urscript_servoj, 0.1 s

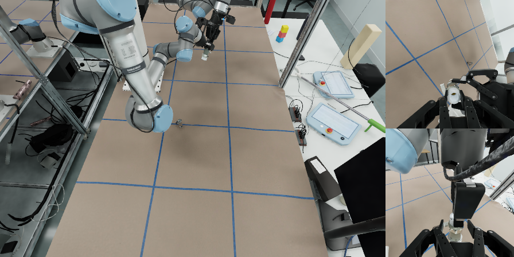R joints 29 -61 115 -63 94 19, 441 -22 294, 41 55 -73, 83 -56 4, 67. L joints -46 -141 -93 -99 -148 -39, 451 -13 312, -26 -46 -85, -49 -69 53, 34. Camera 414 -1121 1004, -3 57 -82, 100 6 0
servoj([0.5106, -1.0597, 2.0077, -1.0910, 1.6379, 0.3334]) # right
rq_move(61) # right
servoj([-0.7946, -2.4624, -1.6209, -1.7204, -2.5744, -0.6870]) # left
rq_move(156) # left

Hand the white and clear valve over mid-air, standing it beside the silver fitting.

servoj([0.5084, -1.0583, 1.9957, -1.0750, 1.6326, 0.3336]) # right
rq_move(178) # right
rq_move(255) # left
